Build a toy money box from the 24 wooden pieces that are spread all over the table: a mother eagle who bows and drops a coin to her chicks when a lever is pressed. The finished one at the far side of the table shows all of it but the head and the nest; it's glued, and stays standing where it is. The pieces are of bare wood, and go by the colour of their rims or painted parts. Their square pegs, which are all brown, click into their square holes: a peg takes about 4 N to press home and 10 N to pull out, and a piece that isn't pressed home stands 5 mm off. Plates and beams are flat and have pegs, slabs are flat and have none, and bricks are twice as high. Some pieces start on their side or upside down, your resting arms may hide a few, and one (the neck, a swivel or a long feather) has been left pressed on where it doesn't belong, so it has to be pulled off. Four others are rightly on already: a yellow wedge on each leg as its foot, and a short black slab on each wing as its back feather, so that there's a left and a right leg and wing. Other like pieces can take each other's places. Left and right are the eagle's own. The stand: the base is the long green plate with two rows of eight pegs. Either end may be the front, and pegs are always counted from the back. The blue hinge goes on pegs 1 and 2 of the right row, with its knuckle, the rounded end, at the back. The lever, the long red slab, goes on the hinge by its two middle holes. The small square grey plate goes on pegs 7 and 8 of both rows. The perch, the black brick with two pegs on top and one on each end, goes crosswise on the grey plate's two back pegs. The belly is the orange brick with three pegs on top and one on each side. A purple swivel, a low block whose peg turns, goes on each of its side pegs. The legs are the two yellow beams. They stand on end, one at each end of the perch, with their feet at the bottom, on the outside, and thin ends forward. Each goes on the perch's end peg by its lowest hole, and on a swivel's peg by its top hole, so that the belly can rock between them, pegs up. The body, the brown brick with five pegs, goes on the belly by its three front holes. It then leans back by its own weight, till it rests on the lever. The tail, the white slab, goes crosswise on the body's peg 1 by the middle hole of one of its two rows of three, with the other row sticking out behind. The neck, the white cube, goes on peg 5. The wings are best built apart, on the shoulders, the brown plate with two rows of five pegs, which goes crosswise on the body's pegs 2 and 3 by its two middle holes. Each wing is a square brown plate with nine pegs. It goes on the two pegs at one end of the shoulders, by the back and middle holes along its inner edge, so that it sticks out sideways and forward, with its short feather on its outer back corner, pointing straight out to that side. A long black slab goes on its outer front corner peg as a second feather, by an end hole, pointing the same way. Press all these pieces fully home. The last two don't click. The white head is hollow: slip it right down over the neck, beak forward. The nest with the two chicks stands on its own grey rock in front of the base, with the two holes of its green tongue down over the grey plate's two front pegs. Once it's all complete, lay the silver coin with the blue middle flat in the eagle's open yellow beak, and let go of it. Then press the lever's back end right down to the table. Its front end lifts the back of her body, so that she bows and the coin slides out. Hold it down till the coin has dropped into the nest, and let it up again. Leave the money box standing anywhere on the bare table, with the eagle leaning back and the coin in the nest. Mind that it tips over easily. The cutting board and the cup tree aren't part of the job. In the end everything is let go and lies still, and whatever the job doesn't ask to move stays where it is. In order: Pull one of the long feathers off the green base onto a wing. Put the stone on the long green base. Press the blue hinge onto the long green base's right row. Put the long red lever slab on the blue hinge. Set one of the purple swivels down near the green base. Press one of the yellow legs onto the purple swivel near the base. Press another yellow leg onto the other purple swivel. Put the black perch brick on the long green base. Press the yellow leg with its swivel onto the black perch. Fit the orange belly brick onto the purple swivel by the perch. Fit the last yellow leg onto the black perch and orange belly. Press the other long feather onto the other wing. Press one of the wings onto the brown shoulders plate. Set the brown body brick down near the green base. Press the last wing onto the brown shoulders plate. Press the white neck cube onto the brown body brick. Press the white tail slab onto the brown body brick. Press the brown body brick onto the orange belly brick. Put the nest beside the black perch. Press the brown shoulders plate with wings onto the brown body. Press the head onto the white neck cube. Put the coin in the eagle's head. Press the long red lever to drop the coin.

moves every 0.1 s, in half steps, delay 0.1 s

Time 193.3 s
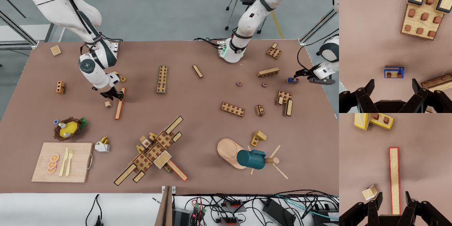C570 R408717353500600500600500492060e373567428 L734716394504597525402500517089e659573431

hold
hold
hold
hold
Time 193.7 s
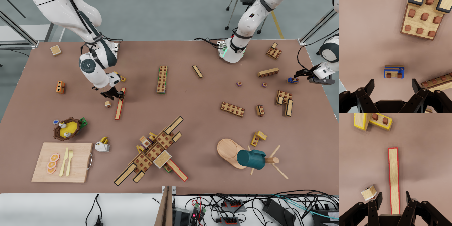C570 R408717353500600500600500492060e373567428 L734716394504597525402500517089e659573431

L500526506
L501546512500502502500
L501550512
L503558514
L503556512
L505550512
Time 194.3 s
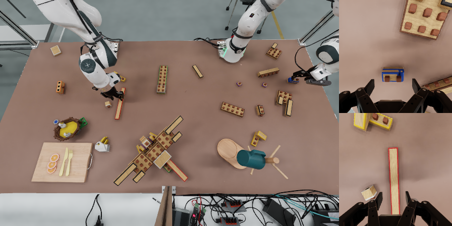C570 R408717353500600500600500492060e373567428 L734721395503597526402499517089e662575429

L505540512500504498500
L507532510
L507526510
L507524510
